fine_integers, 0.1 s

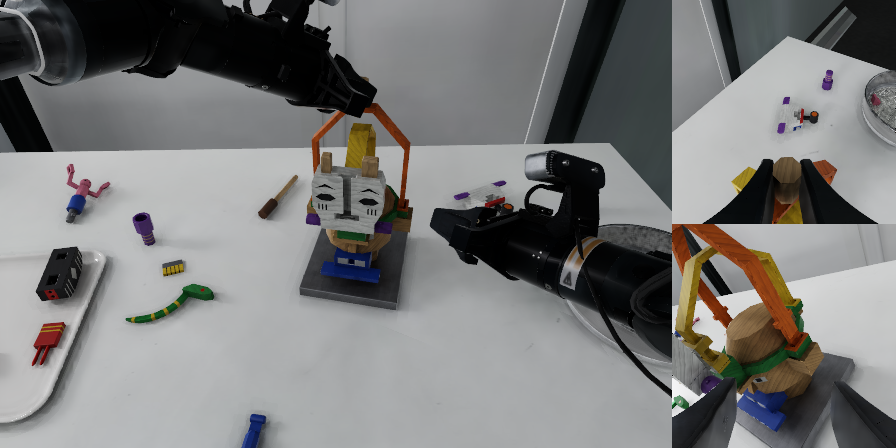R 377 -155 150, 80 53 -29, 37 -81 -46, 50. L 472 -45 259, 48 -73 -49, -84 -55 -1, 13. Camera -2 -21 470, 76 1 -65, 0 -100 -1
37748,-15518,14983,-21206,-901,-13553,4970,47208,-4543,25854,20784,-11285,12238,1341

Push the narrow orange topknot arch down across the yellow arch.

37745,-15531,14997,-21204,-903,-13559,4978,47304,-4546,24980,20826,-11328,12185,0
